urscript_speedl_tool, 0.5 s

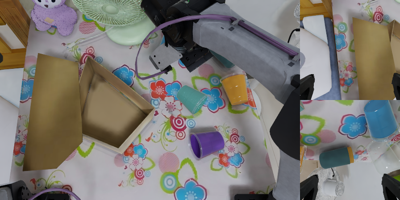R 107 542 395, 26 85 45, -55 -25 80, 74. L -345 404 268, 0 89 45, 100 -1 1, 90. Camera 712, 0 92 40, 100 0 0

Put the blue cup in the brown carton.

speedl(in_tool([0.078, 0.086, 0.095, -0.03, -0.07, -0.63]), a=5) # right
rq_move(45) # right
speedl(in_tool([0.000, 0.000, 0.000, 0.00, 0.00, 0.00]), a=5) # left
rq_move(0) # left
